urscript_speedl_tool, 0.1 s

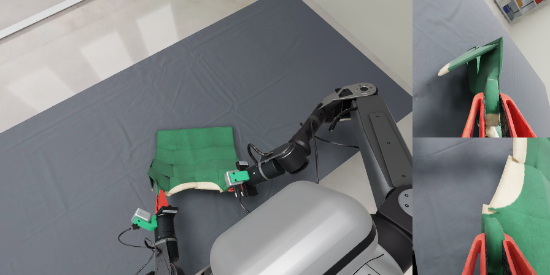R 81 772 103, -64 74 -21, -23 8 97, 12. L -139 750 74, -22 39 89, 48 -75 45, 12. Camera 926, 0 94 33, 100 0 0

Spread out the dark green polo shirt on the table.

speedl(in_tool([-0.013, -0.044, 0.040, -0.01, -0.02, 0.10]), a=5) # right
rq_move(255) # right
speedl(in_tool([-0.022, -0.052, -0.025, 0.00, 0.00, 0.00]), a=5) # left
rq_move(255) # left
